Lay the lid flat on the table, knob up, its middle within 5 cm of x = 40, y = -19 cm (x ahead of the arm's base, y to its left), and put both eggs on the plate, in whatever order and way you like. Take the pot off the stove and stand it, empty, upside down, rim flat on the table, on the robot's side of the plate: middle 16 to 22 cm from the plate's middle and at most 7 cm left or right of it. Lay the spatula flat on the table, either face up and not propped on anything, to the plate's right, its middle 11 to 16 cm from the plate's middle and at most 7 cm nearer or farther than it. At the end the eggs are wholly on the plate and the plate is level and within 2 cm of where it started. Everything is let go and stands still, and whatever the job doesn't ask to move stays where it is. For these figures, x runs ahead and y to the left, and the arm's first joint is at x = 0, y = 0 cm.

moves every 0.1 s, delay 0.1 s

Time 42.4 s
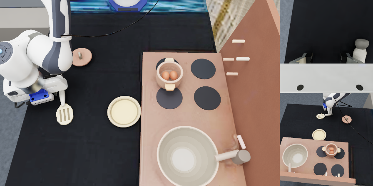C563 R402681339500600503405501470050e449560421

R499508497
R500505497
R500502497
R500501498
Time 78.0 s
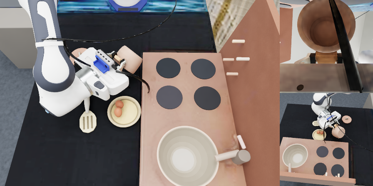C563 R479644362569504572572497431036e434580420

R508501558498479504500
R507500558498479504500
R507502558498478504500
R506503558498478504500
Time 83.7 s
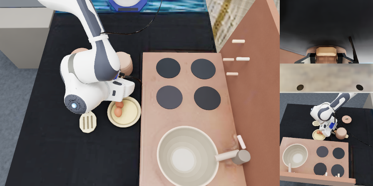C563 R471677361528563572594499465036e440573418

R501503502
R500503502
R500503502
R500503502
R500503502
R500503502
R500503502
R500503502
R500503502
R500502501500500500526
R500502501500500500527
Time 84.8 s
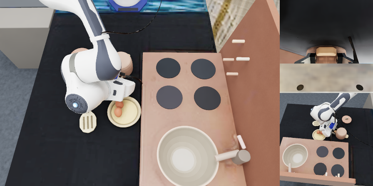C563 R471677361527564572594500465041e441573418

R498494496500500500516
R497485489
R494472481
R492462475
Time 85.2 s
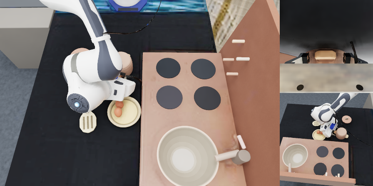C563 R471678362526564572594500466062e441572418

R493452475
R495447477
R498444482
R501444486502502497500
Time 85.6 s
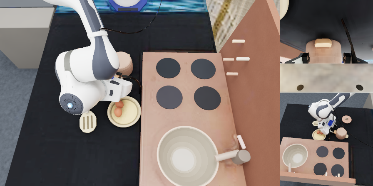C563 R468669357523566572594502467062e443570419

R502451490502503496500
R503457492502503496500
R503469494502503496500
R504478495502503496500
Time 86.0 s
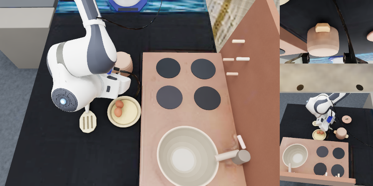C563 R467659355522566572595503468062e444566420

R504483496502503495500
R505485496502503495500
R505486496502503495500
R505486496502503495500
R505486496502503495500
R505486496502503495500
R505486496502503495500
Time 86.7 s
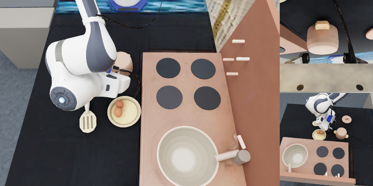C563 R467657355523566572594503467062e444565420

R503487496502503496500
R501491496501502497500
R500496497
hold
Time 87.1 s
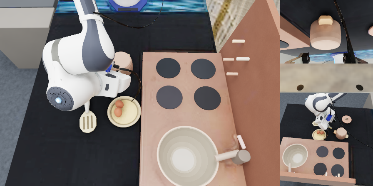C563 R468654354525565572594501466062e444565420

hold
hold
hold
hold
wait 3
